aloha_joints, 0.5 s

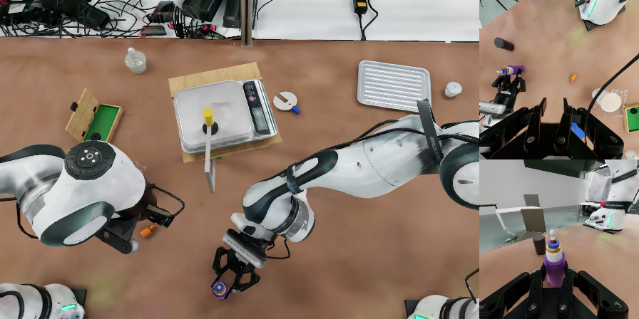R joints 17 51 48 -122 59 144 -146, 66 60 48, -75 53 -40, 58 81 -1, 41. L joints -41 -29 -15 -156 -10 130 158, 212 217 224, 2 -4 -100, 44 90 -2, 41. Camera 3 0 1023, 42 2 -91, 3 -100 -1
[-0.720, -0.508, -0.267, -2.723, -0.169, 2.267, 2.763, 0.47, 0.290, 0.882, 0.841, -2.135, 1.036, 2.512, -2.540, 0.46]

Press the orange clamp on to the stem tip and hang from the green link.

[-1.201, -0.428, 0.350, -2.730, 0.093, 2.300, 2.887, 0.46, 0.290, 0.882, 0.841, -2.135, 1.036, 2.512, -2.540, 0.00]
